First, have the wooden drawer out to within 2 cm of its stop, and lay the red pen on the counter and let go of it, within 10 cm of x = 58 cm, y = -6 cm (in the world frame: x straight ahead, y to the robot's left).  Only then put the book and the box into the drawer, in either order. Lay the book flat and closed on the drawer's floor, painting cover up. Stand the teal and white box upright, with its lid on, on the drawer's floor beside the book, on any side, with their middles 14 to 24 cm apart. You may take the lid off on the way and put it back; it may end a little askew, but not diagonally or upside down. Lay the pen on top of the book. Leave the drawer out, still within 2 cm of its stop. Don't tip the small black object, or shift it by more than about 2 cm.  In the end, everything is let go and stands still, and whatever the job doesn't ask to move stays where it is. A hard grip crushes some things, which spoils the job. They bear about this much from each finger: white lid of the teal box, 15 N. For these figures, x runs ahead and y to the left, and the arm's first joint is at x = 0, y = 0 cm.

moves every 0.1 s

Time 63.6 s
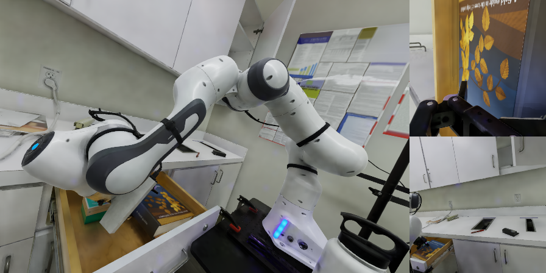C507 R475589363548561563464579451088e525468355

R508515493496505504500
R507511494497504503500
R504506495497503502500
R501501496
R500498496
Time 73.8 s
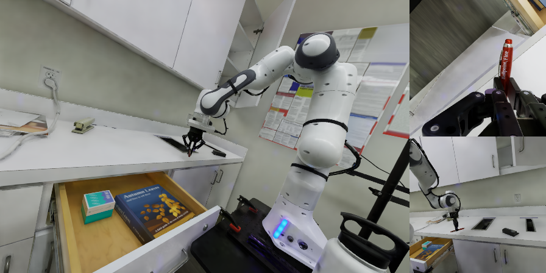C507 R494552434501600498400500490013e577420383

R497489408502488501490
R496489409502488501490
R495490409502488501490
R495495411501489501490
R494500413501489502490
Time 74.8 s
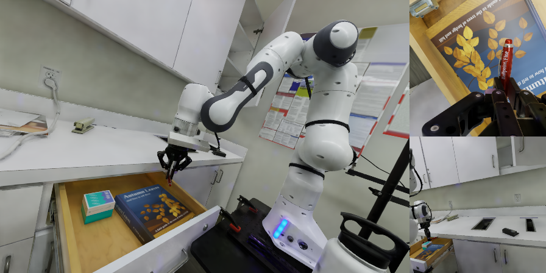C507 R484566371500600501406500465013e570421372

R493573483
R492559489
R491546493
R491532498
R492523501
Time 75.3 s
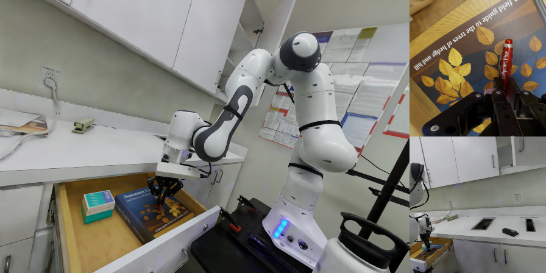C507 R483587366501600499406500465013e553432376

R494511503
R495503503
R496497504
R497497504
R498497504
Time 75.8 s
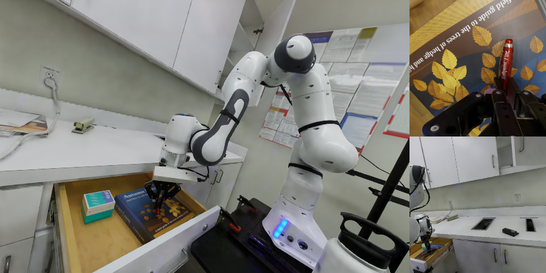C507 R482590366500600500406500465013e550434376

R498497503
R499497503
R500497502
R500497501
R500497500
R501497500
R501497500
R501497500
R501497500
R501497501
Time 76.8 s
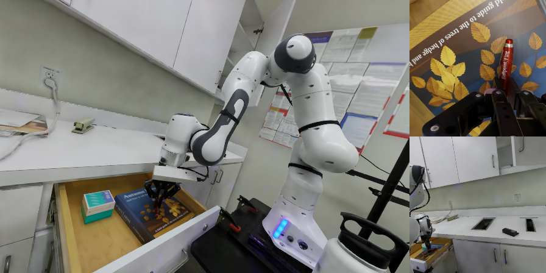C507 R481590367500600500406500465013e550434376

R501498500
R502499500
R503499500
R503500500
R503500500
R503500500
R502500500
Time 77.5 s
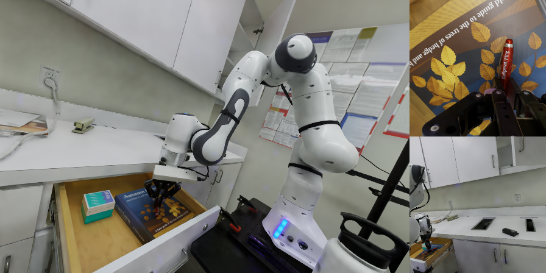C507 R481590367499600500406500465013e550434376

hold
hold
hold
R500500500500500500521
R500500500500500499521
R500499500500500499521
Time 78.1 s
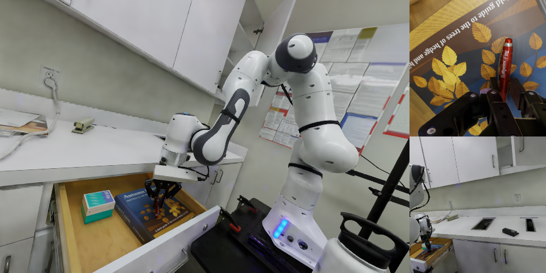C507 R481590367500600500406500465027e551433376

R500499500500500499512
R500485500500500499529
R501470500500499499526
R502446495499495499540
R504426490499490500540
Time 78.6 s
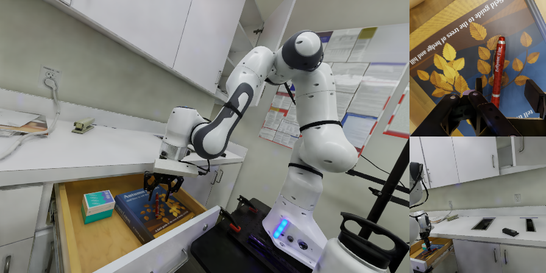C507 R481584366500600501406500465056e554431375

R509413482499481500532
R513407475500474500522
R517408471500469499513
R517411469500467499500
R515426474499471500500
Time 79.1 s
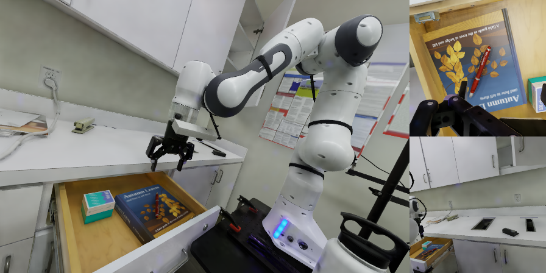C507 R482549355500600501423501437088e579418364

R512439479499475500500
R507463487498483500500
R503482492498489499500
R500495494497494499500
R499501495496496499500
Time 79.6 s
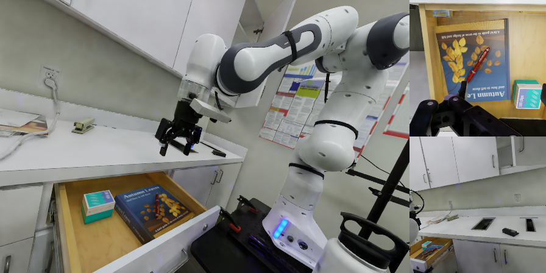C507 R485536352499600503434502425088e592415358

R498502495496497499500
R498502495496497499500
R497501496497498499500
R497501498
R497501499
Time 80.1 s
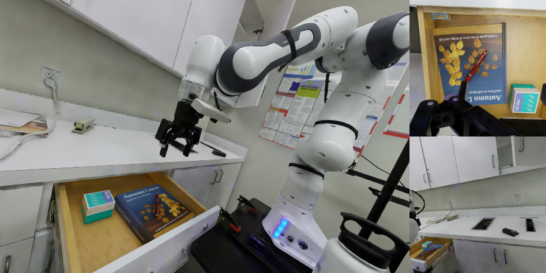C507 R486537351500600501436500424088e591415358

R497500500
R497499500
R497499500
R498499499
hold
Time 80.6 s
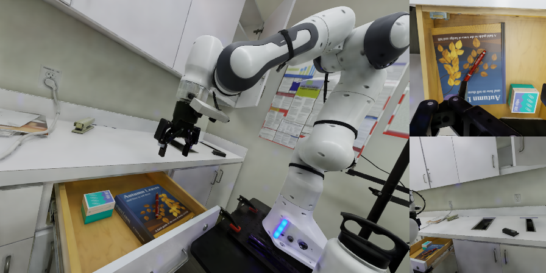C507 R485537351500600500436500423088e591415359

hold
hold
hold
hold
hold
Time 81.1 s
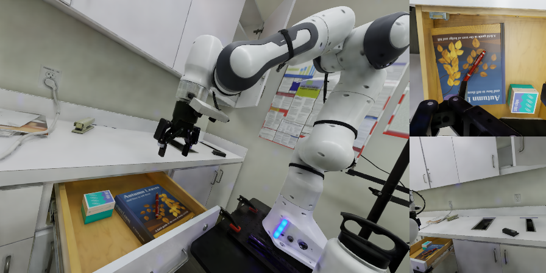C507 R485537351500600500436500423088e590415359

hold
hold
hold
hold
hold
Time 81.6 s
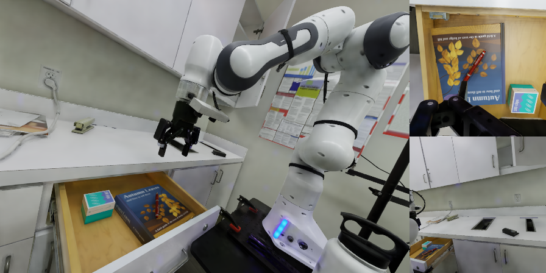C507 R485537351500600500436500423088e590415359

hold
hold
hold
hold
hold
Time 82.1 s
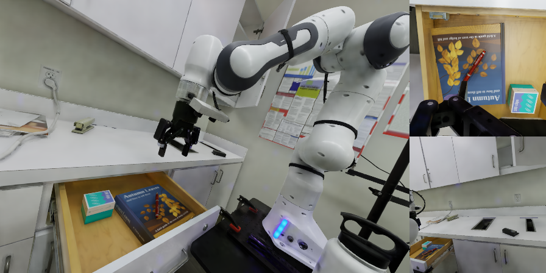C507 R485537351500600500436500423088e590415359

done
